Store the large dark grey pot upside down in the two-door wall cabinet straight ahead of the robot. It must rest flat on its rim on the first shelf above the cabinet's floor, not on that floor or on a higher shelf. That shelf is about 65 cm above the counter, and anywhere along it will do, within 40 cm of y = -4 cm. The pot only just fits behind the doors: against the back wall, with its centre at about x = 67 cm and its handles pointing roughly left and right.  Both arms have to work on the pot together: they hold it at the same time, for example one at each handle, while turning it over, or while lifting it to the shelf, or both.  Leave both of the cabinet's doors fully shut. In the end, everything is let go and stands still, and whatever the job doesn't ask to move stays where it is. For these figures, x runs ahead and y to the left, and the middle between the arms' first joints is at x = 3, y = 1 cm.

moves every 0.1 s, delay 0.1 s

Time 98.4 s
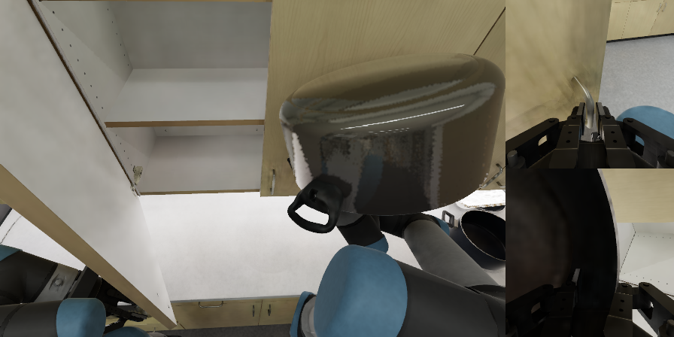C549 R524586345442436551451577541017 L440661281571570490487500401014

R474471479497481510490
R474470478497481510490
R475470475498480509490
R475470473499480509490
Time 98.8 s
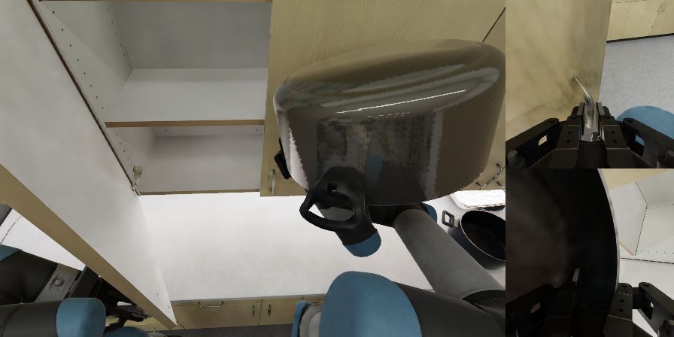C549 R515577338440431541435572525017 L440661281571570490487500401014

R477471469500480509490
R477471467500480509490
R479472466501480509490
R480473466501480508490
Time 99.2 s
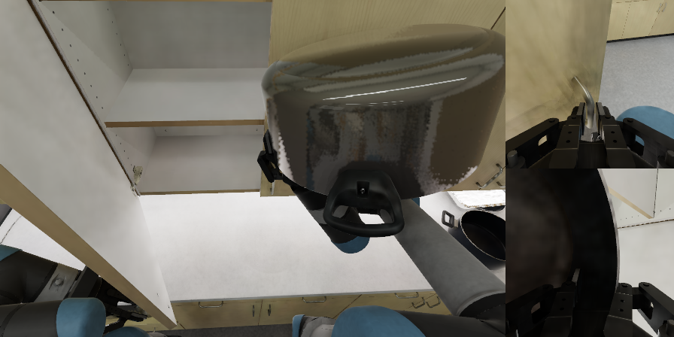C549 R507567328440425526423564507017 L440661281571570490487500401014

R482475466501480508490
R484476468500480508490
R486478470500479508490
R487480472500479508490
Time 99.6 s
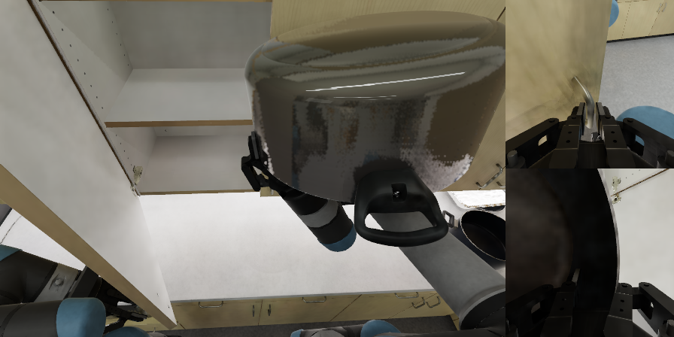C549 R501558316443418511418555487017 L440661281571570490487500401014

R488483475500479508490
R489485477500480508490
R490488482499482507490
R491490485499484506490
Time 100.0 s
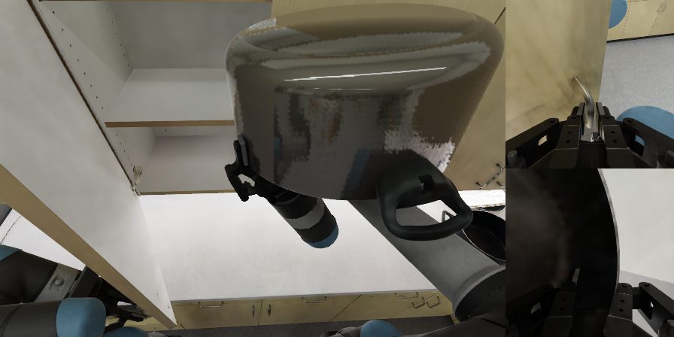C549 R497552307451413498419547465017 L440661281571570490487500401014

R492493489499486505490
R490494490500485505490
R489495491499483505490
R490496493500487504490
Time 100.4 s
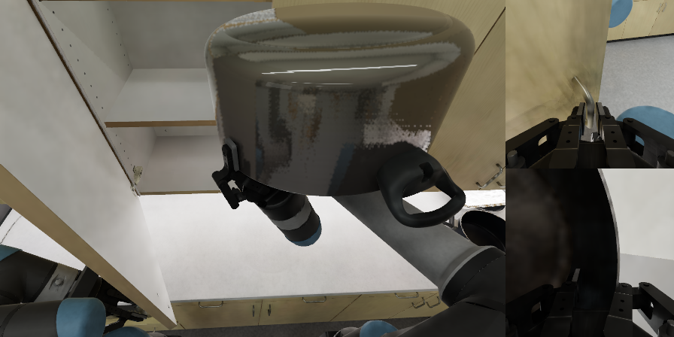C549 R494549302458410490424541449017 L440661281571570490487500401014

R490499495499487504490
R487500497499487505490
R487501498499486504490
R487502500499489503490
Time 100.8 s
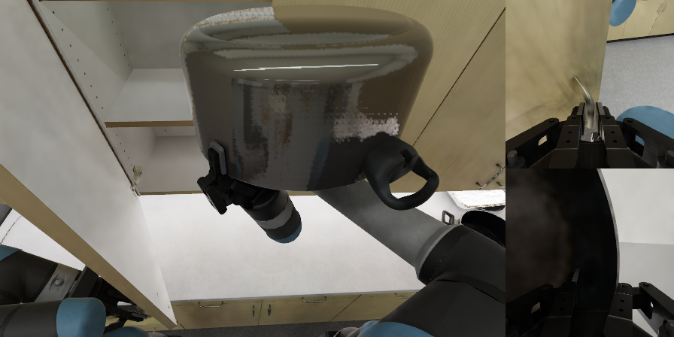C549 R490549301466407485432536436017 L440661281571570490487500401014

R487504502499490503490
R484505503499489503490
R485505503500489503490
R486505504500492502490
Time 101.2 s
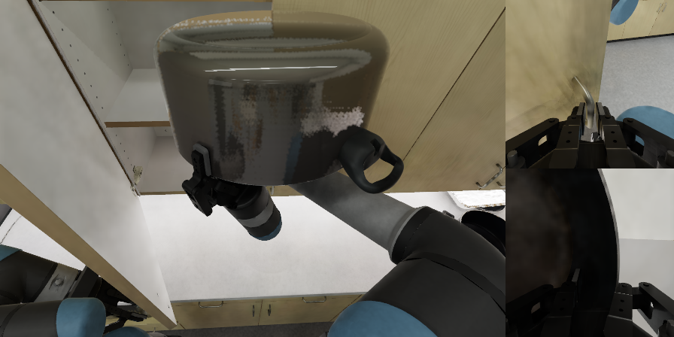C549 R485550301472406482440532427017 L440661281571570490487500401014

R486506505499493502490
R486507506499494501490
R486507506499494501490
R487507506500495502490
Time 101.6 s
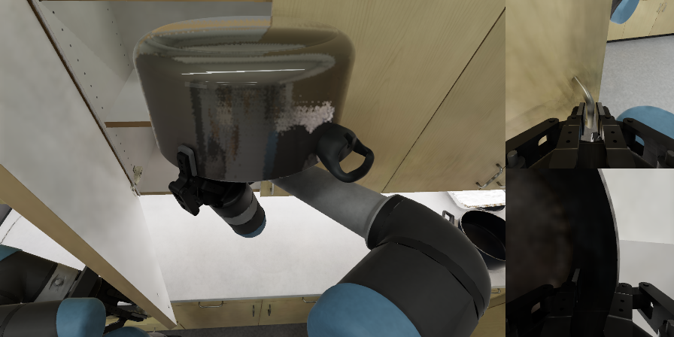C549 R480552303475405481446530421017 L440661281571570490487500401014

R487507506500494502490
R490506505500495501490
R490506505500496500490
R490507506500497501490
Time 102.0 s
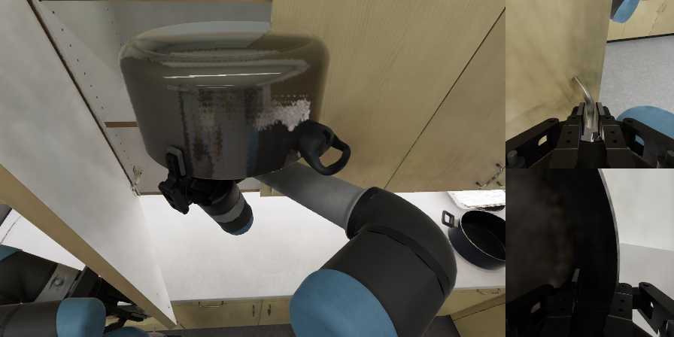C549 R476555305478404480451528418017 L440661281571570490487500401014

R488508507500497501490
R488508508500497501490
R488508508500497500490
R487508508500496501490
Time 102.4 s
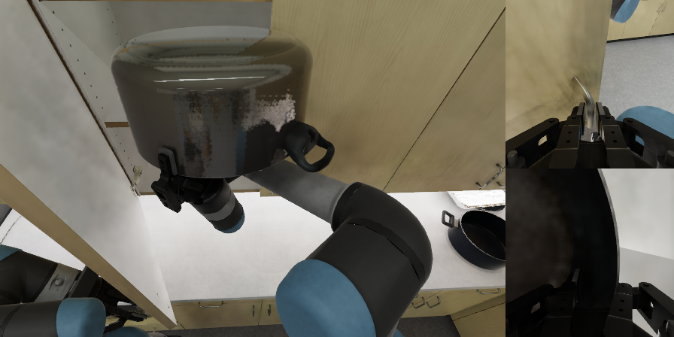C549 R472557308480404480453528416017 L440661281571570490487500401014

R489507506500497500490
R490507506500497500490
R490507507
R489509509500498501490
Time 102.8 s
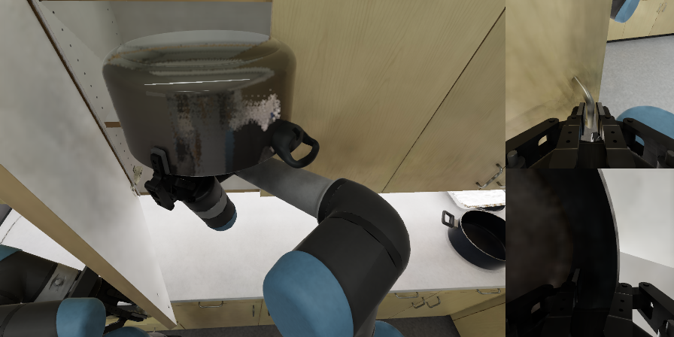C549 R468560311481404479456527414017 L440661281571570490487500401014

R489509508
R489509508500498501490
R489508508
R490507507500498500490
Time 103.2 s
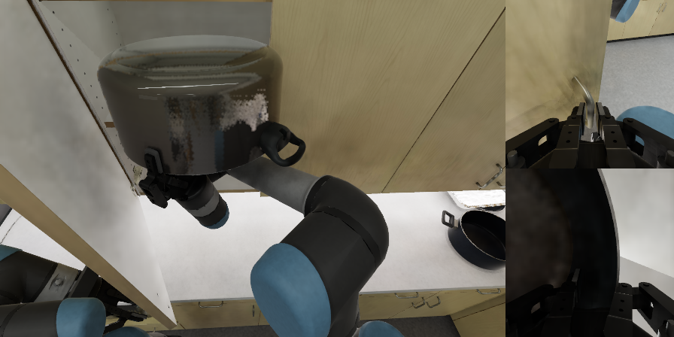C549 R464563314482404479458526413017 L440661281571570490487500401014

R491507508
R491507509500498500490
R490508510
R490508510
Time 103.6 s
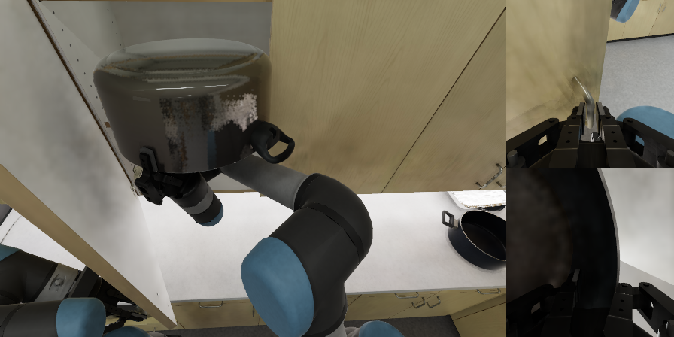C549 R460566317483404479459526412017 L440661281571570490487500401014

R490508510501499500490
R490508510
R491507508
R492507509
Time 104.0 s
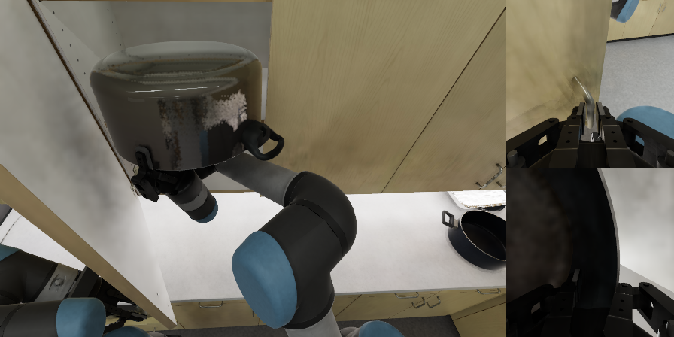C549 R457569321483404479461526412017 L440661281571570490487500401014

R492506511501499500490
R491506513
R490505513
R491506513501501500490
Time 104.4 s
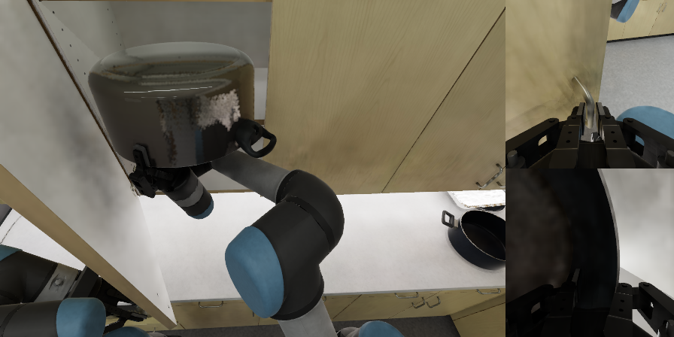C549 R454571325484404478461527412017 L440661281571570490487500401014

R491506513
R493505511
R492504512501500500490
R493504513
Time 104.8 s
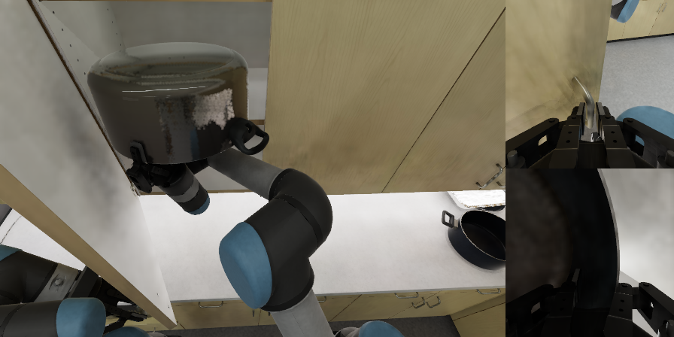C549 R451573329484404478461527412017 L440661281571570490487500401014

R492504516
R493504515501501500490
R492503516
R493503515
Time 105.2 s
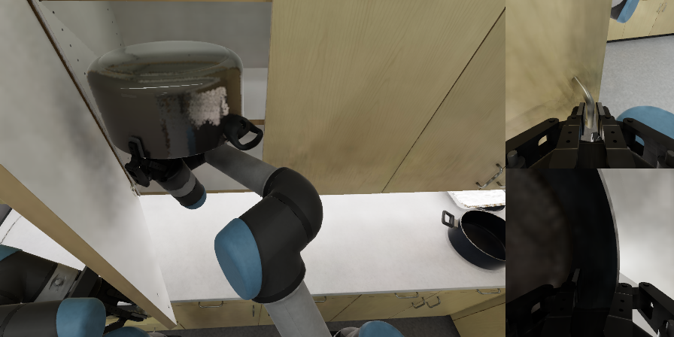C549 R448575333485404477461528412017 L440661281571570490487500401014

R493503514501500500490
R495502514
R496501515
R496500517
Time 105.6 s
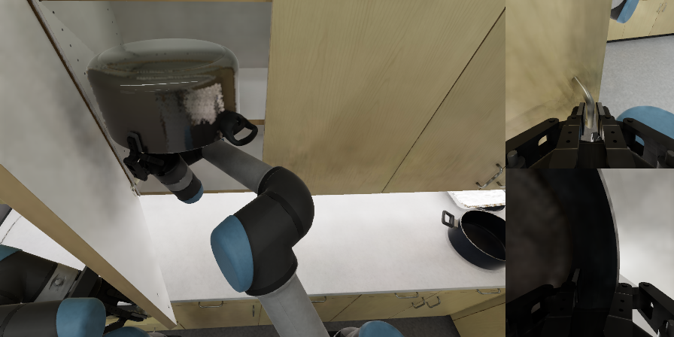C549 R446576338485404476461528412017 L440661281571570490487500401014

R496500517
R496500517
R497500516
R497500515501501501490
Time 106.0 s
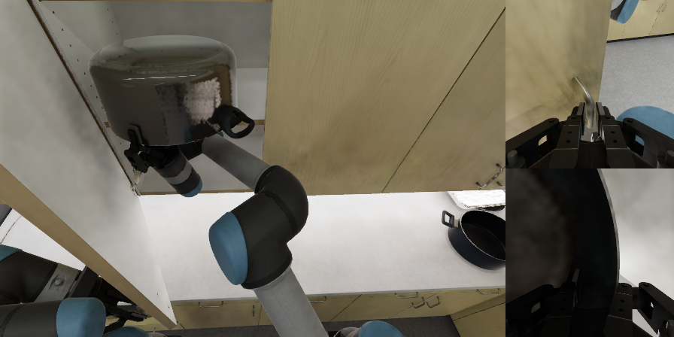C549 R444576344485404476461528413017 L440661281571570490487500401014

R499499510
R500498509
R501498509
R501497511499500500490
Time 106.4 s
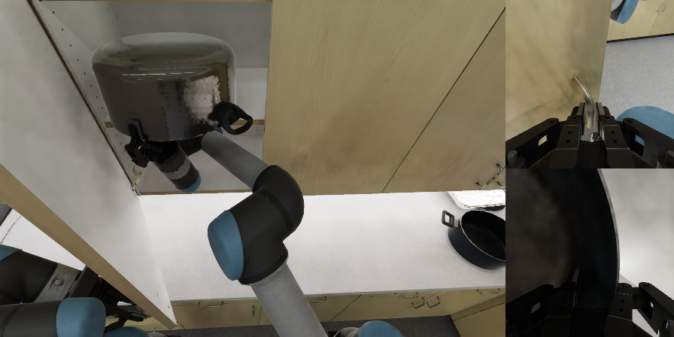C549 R444576347486404475460528413017 L440661281571570490487500401014

R501498510
R501497509
R501498508
R501498507500500500490
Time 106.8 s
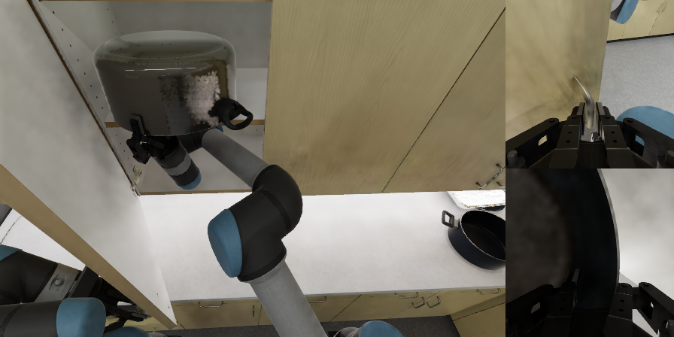C549 R444575350486404476460527413017 L440661281571570490487500401014

R501498507
R501498507
R501498506499500501490
R501499505
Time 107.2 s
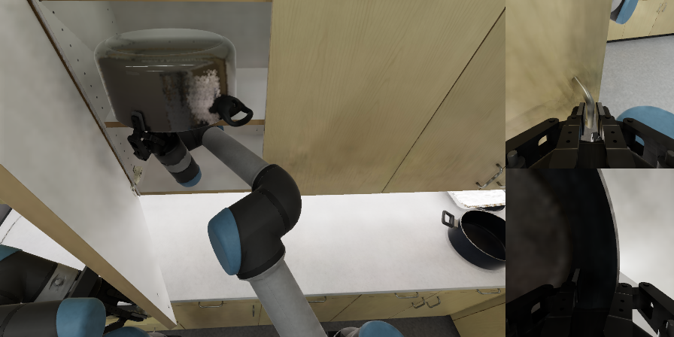C549 R444575352487404476460527412017 L440661281571570490487500401014

R501499505
R500499504
R500499504
R500499504
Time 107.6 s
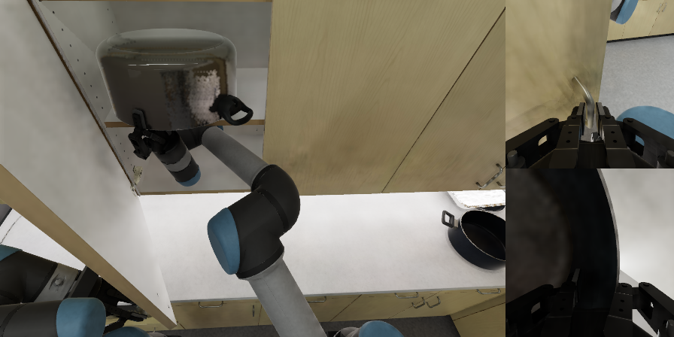C549 R444574354488403477460526412017 L440661281571570490487500401014

R501499504
R501498504
R501498504
R501498504
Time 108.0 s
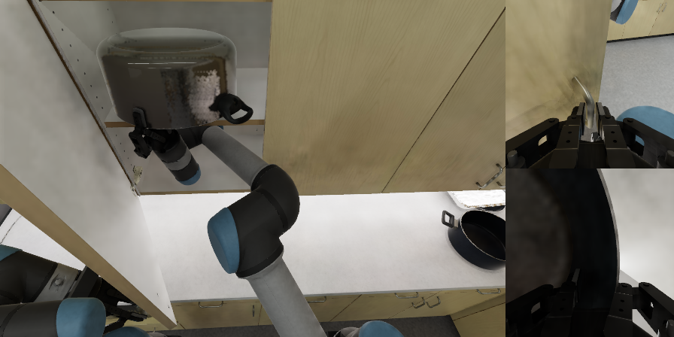C549 R444574355488403477460526412017 L440661281571570490487500401014

R501499504
R501499504
R500499504
R501499504
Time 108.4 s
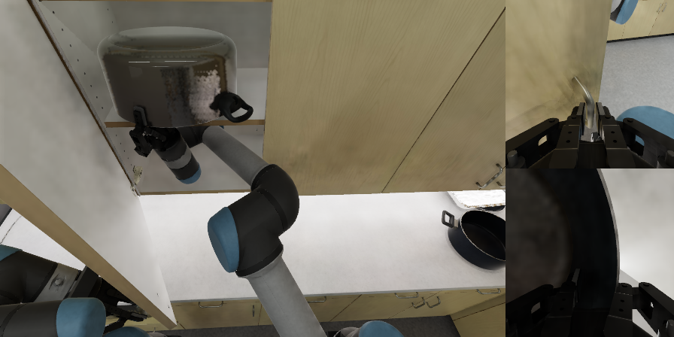C549 R444574356488403477460526412017 L440661281571570490487500401014

R501499503
R501499502
hold
hold
